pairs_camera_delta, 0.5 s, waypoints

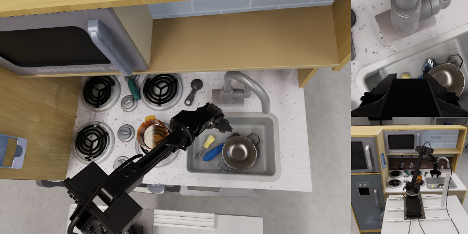R 107 19 668, 30 11 95, 87 37 -32, 38. Camera 767, -18 -26 -95

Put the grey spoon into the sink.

position x=-73 y=-71 z=+35 rotation rx=+4.6 ry=-1.1 rz=+0.0 grip=+1
